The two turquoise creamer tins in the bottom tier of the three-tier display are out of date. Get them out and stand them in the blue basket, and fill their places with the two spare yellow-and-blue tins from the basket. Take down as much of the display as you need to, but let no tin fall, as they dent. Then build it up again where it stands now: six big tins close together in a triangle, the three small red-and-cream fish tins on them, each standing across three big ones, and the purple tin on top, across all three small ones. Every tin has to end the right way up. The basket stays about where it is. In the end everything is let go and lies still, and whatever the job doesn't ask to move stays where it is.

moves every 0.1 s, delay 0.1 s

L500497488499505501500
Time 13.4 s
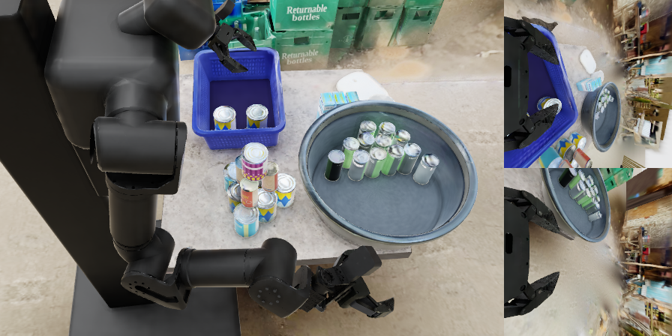C554 R577754357576557532538501407095e446714353 L504753539578558477470503405095e391697497

L499494477498511503500
L499488457500520504500e491481528
L499485443502527505500e491476534
L496485434503532506500
L497484433504532505500
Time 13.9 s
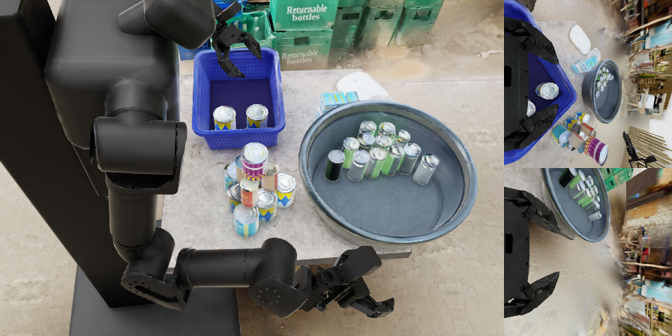C554 R577754357576557532538501407095e446714353 L503747517560563451437500422095e391691508

L497483432505532504500
L497482431505532504500
L497482432505533503500
L498481432505533502500
L498481433505532501500
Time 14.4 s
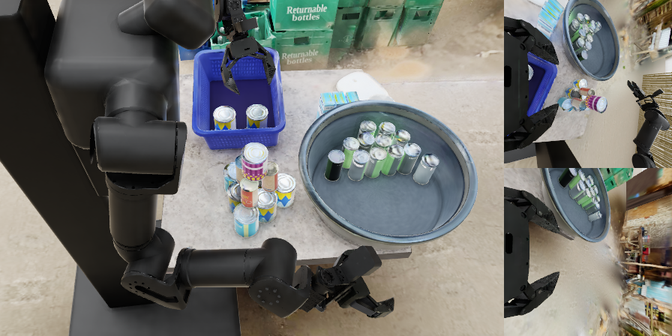C554 R577754357576557532538501407095e446714353 L502738482521572434405499469095e405686527

L499480432506533500500
L499482437506531499500
L499482442505530499500
L500488455504523499500
L503493465503518497500
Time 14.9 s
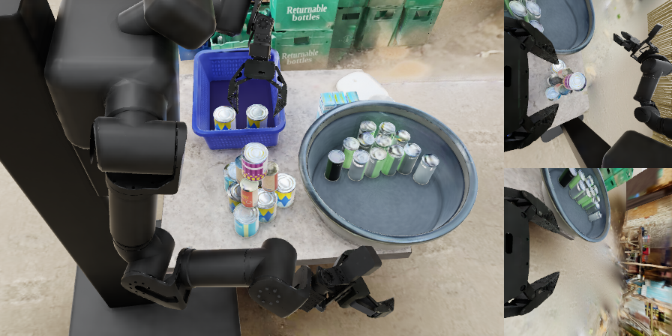C554 R577754357576557532538501407095e446714353 L500731452487578439402499520095e435685540

L502499478501510498500
L502503489500504499500
L500503497
hold
hold
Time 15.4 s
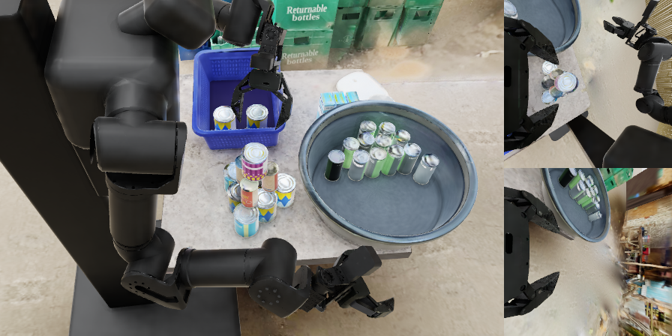C554 R577754357576557532538501407095e446714353 L501731446483579441404500529095e446689536

hold
L498504490500501501500
L497507480499502501500
L495518474497502501500
L495528475497501501500
L494531485
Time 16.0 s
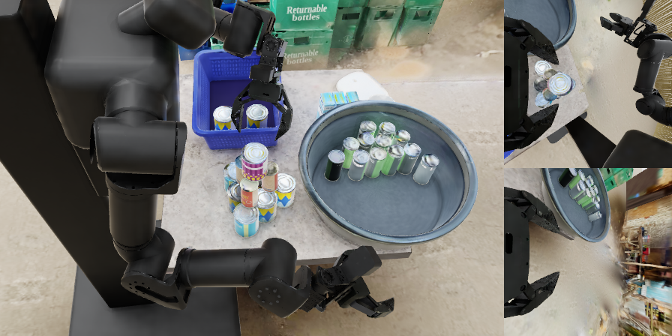C554 R577754357576557532538501407095e446714353 L500738438481577439405501531095e448693533

L496529494
L499520499
L498511499
L500505500500500500464
L500503500500500500464
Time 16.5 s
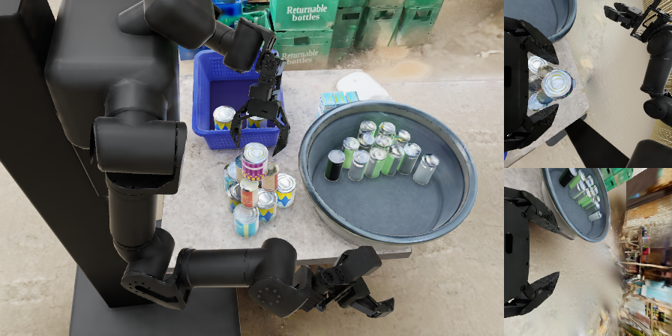C554 R577754357576557532538501407095e446714353 L499746436480577439405500531091e446696530

L500501500500500500469
L499501499500500500483
L500501500500500500488
L500501500500500500488
L496492498500500500488
L492483496
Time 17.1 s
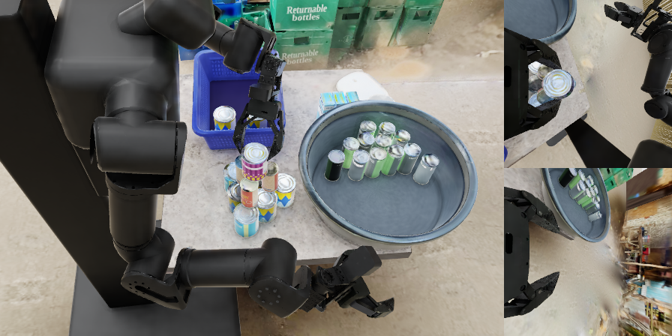C554 R577754357576557532538501407095e446714353 L499746436480577439405500531072e445696530

L476474488
L464471483
L453486478
L450502478
L450525480
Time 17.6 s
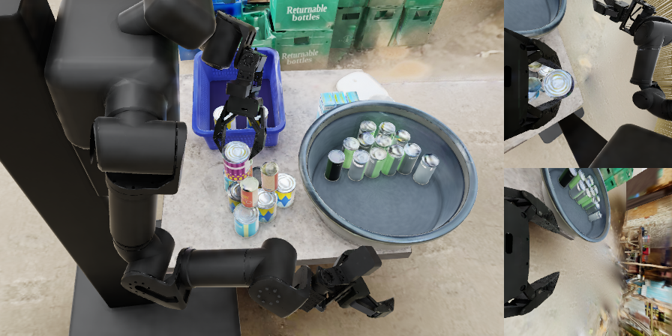C554 R577754357576557532538501407095e446714353 L482739428482577439405501530072e440696530

L453540480
L457552484
L461555486
L467557489
L469557488
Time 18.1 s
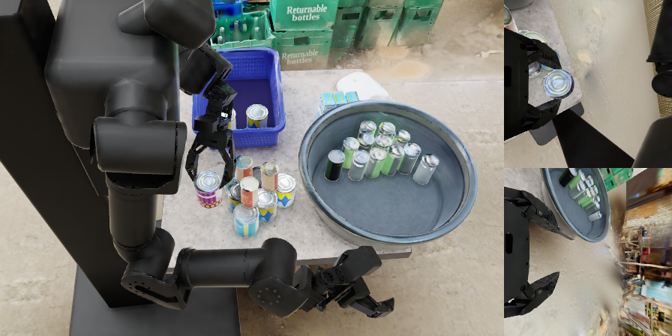C554 R577754357576557532538501407095e446714353 L464764420481577439405501531072e429698528

L476554490
L481550492
L490539496
L494530498
L498517497
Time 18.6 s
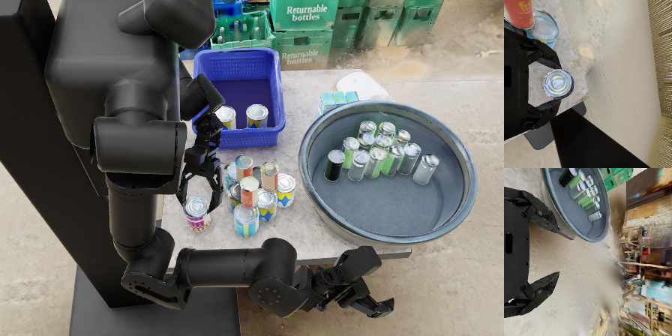C554 R577754357576557532538501407095e446714353 L457788418480577440405500531072e425701523

L500508497
L501501497499500500515
L501500497499500500515
L500500498499499500513
L500500499500499500506
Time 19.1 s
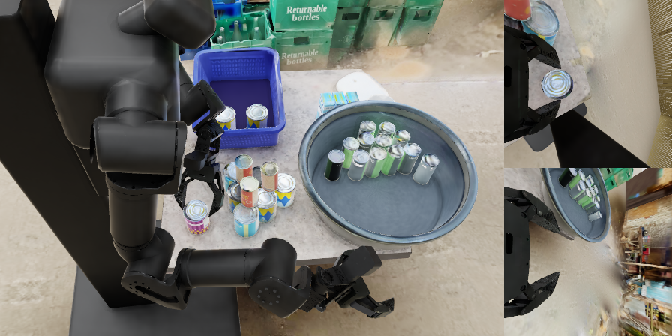C554 R577754357576557532538501407095e446714353 L457790417480577439405500531085e425702521

hold
hold
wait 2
L500489501
L500478502
L503462512500498500485
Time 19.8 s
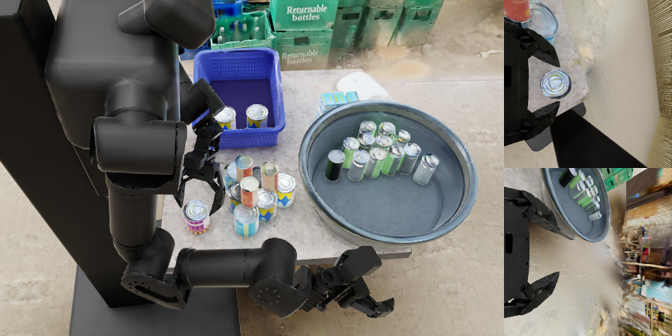C554 R577754357576557532538501407095e446714353 L456785417480577439405500531086e424700524

L505451522500495500485
L517448530500493500487
L527450533500491500494
L541457534500489498500
L545462533500489498500
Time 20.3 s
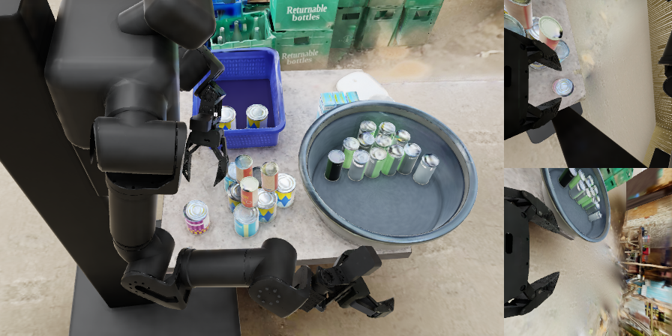C554 R577754357576557532538501407095e446714353 L467761431488576436401499517071e423689534

L552479533501488499500
L557493532501488499500
L547503526501490499500
L538505519501492498500
L521504510500495499500
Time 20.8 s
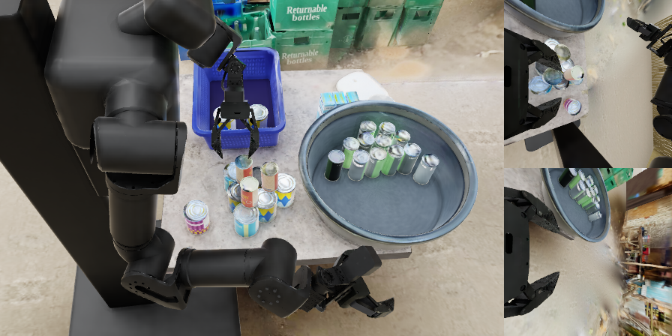C554 R577754357576557532538501407095e446714353 L489756444500577436400500499071e424686538

L513502506
L506501502
L503500501
hold
hold
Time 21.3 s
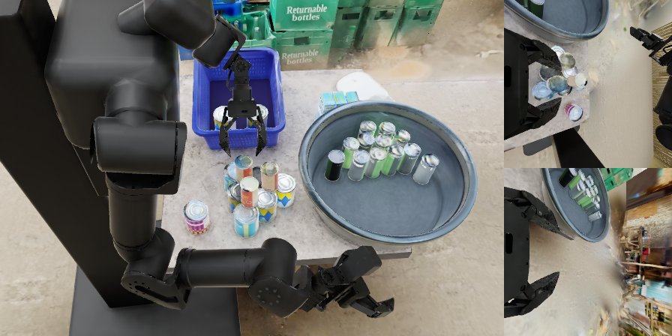C554 R577754357576557532538501407095e446714353 L492757446502577436400500497071e425687537

L501508500
L501517500
L500521500
L500521500
L500515500
L500508500
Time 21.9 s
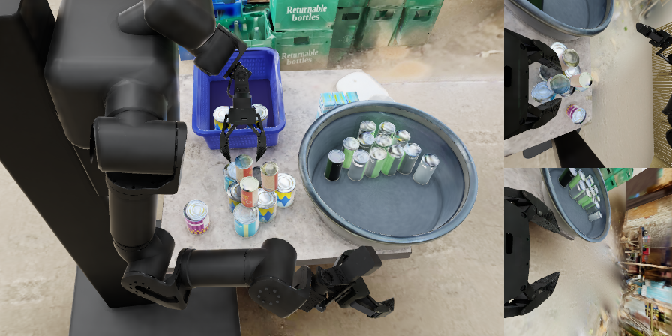C554 R577754357576557532538501407095e446714353 L492766446502576436400500497071e425689535

L501503500500499500467
L501502500500499500467
L501501500500500500474
L500501500500500500490
L500501500501500500489
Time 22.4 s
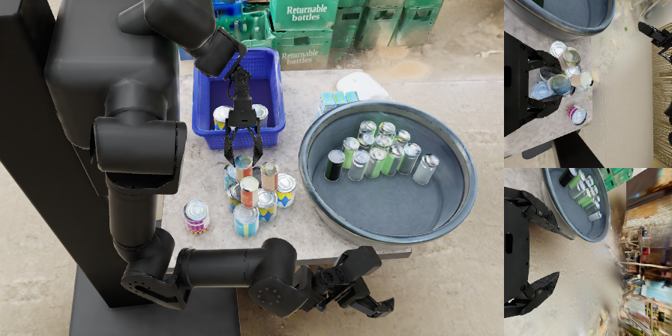C554 R577754357576557532538501407095e446714353 L492766445502576435400500497049e425690535

L500501500501500500489
hold
hold
hold
L496493501
L491485502
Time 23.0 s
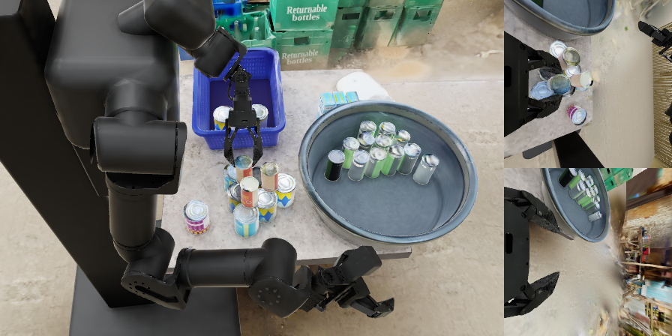C554 R577754357576557532538501407095e446714353 L492766446502577436400500497049e423687536

L471481502
L453484503
L437495502
L433503503
L440522503
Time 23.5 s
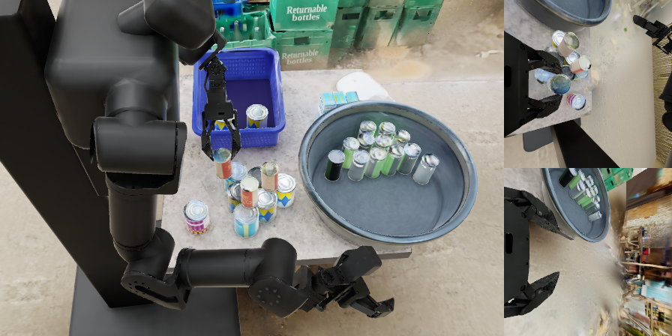C554 R577754357576557532538501407095e446714353 L471761447504577436400502496049e415676541

L450536502
L468546501
L481548499
L495539499
L500529499
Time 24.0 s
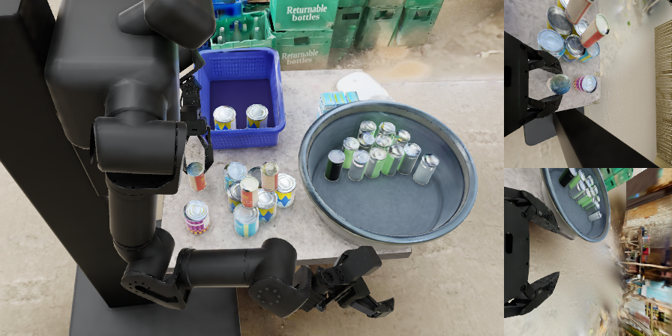C554 R577754357576557532538501407095e446714353 L455783448502577437400499497049e408676538

L503516498
L502508499
L502502498499500500516
L501501499499500500516
L500500498499500500513
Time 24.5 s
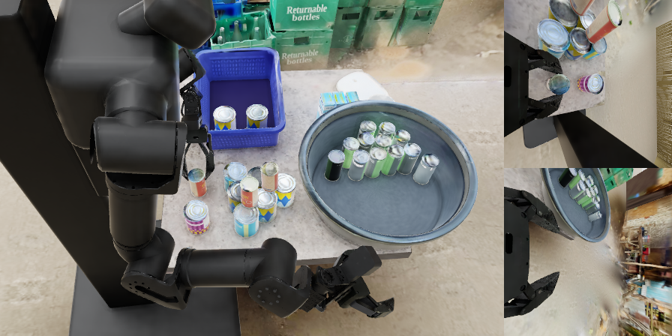C554 R577754357576557532538501407095e446714353 L456788448502577436400500497059e408680535

L500500499499500500506
L501499499
hold
hold
hold
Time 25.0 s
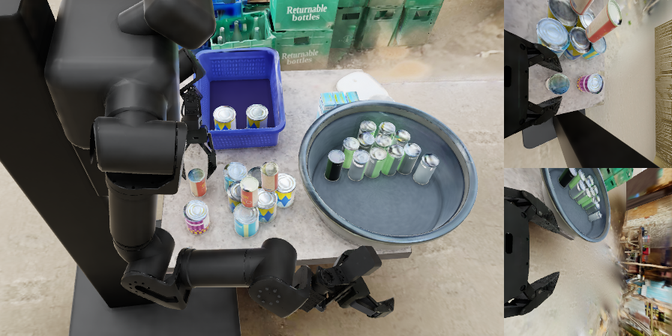C554 R577754357576557532538501407095e446714353 L456788448502576435400500497064e407680535

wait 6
L500487500
L501474500
L513471501502493500530
L525473503504486500530
L544488505506478501524
L560504506507471502510
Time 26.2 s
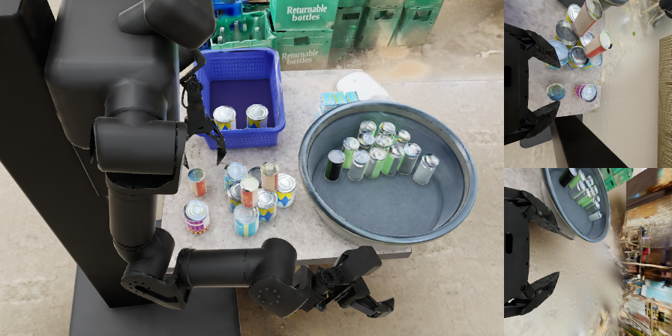C554 R577754357576557532538501407095e446714353 L467778451513581443403499477092e406679534

L557510503505473501500
L547510500504479500500
L528508500502488501500
L515504498500494500500
L505503501
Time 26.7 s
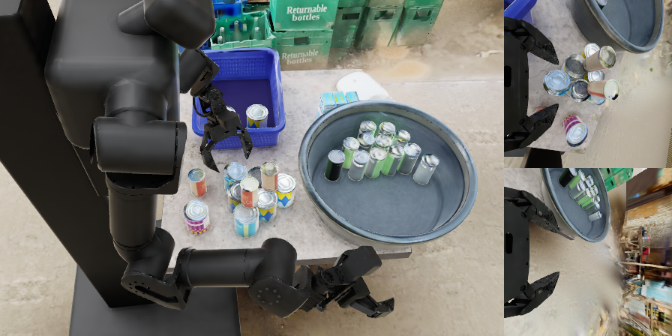C554 R577754357576557532538501407095e446714353 L487782452528585455415500447095e403692521

hold
hold
hold
L499508499
L500515499
L499517499
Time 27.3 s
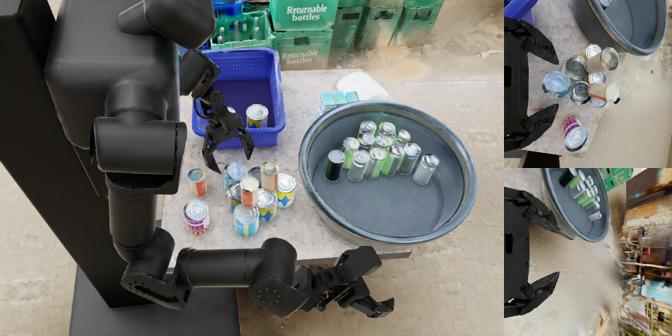C554 R577754357576557532538501407095e446714353 L487786452528585455415500447095e403694519

L500517500
L500512499
L500506499
L500502499500501500466
L500501499500501500466
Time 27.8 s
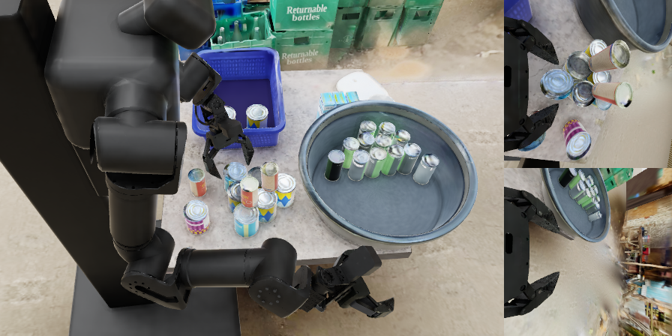C554 R577754357576557532538501407095e446714353 L487791452528585455415500447091e404695518

L500500499500500500470
L500500500500500500484
L500500500500500500489
L500500500500500500489
L500489500500500500489
L500477500
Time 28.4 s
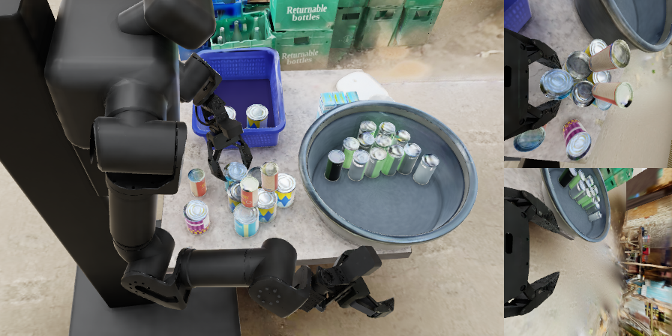C554 R577754357576557532538501407095e446714353 L486790453527585455416499446072e404695519

L501463498
L502458498
L502456498
L502455499
L502452510
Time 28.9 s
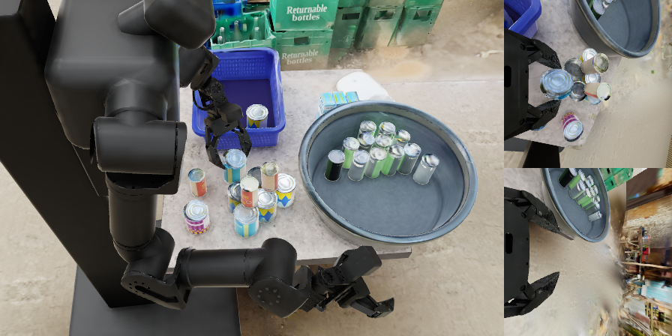C554 R577754357576557532538501407095e446714353 L486771453527585455416499446072e401689522

L502449520500500498490
L503458543501498498490
L501468557500497499490
L502484573502495500490
L502493575502495500490
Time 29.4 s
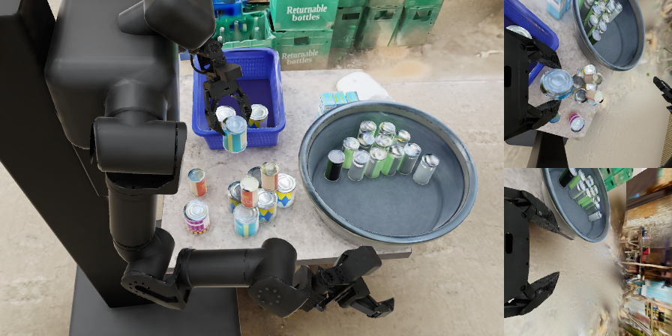C554 R577754357576557532538501407095e446714353 L487752474529584455417499444072e393678525

L502501577502495500490
L503503576502495499490
L505508575502495500490
L506510573501495500490
L510516571501496499490
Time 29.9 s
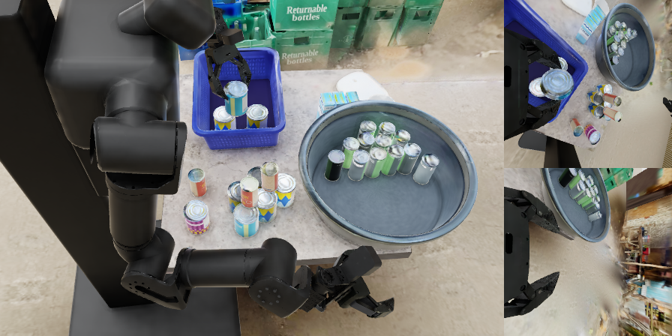C554 R577754357576557532538501407095e446714353 L488755511532585458422499438072e388673524

L513520569501496499490
L516531561501496500490
L519539555501497499490
L517548535
L516553522500499500490
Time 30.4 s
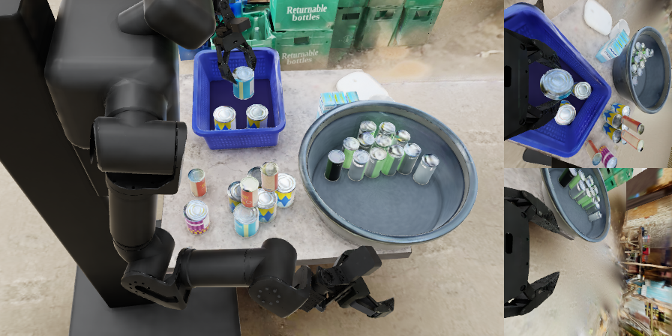C554 R577754357576557532538501407095e446714353 L495773540536585461426501433072e400679531

L510545508
L507534503
L506519500
L504509500
L504503500500500499516
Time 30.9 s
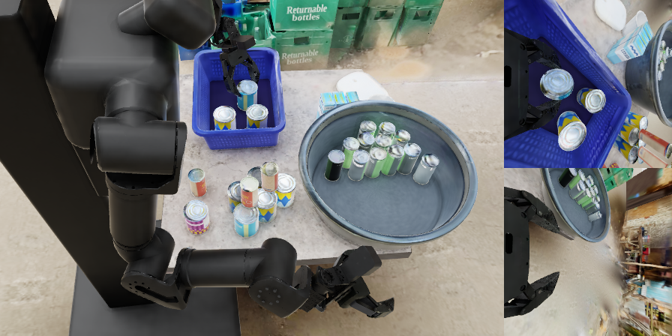C554 R577754357576557532538501407095e446714353 L496790542535585461426499433072e411687532

L503501500500500499516
L502500499500500499514
L500501499500500500507
hold
hold
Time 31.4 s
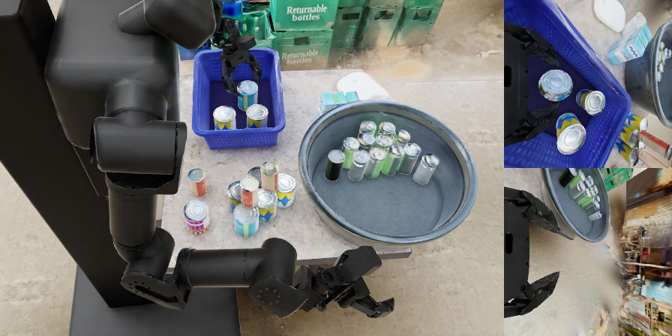C554 R577754357576557532538501407095e446714353 L497790542536585461426500433088e411687532

hold
L500489498
L501478497
L504472484
L506472472
L510484453
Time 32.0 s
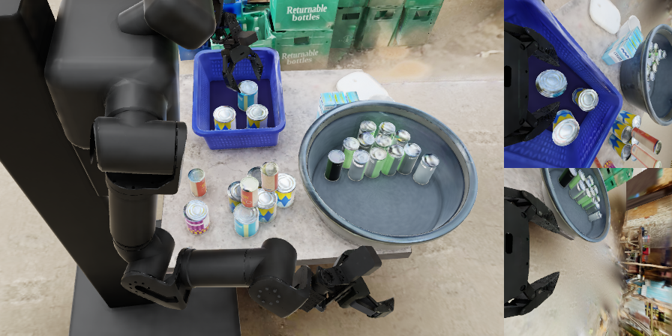C554 R577754357576557532538501407095e446714353 L499780536535585461426500433088e407685531

L513497443
L511505447
L509506459
L506504477
L504501486
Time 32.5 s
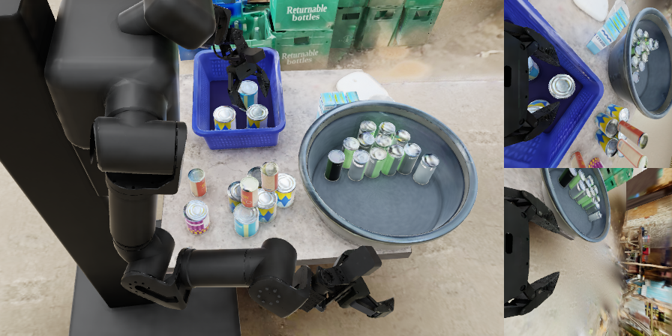C554 R577754357576557532538501407095e446714353 L504781515535585461426500433088e405687528

L502500495
L501500498
hold
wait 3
L500509499500500500507
L501517498500500500507
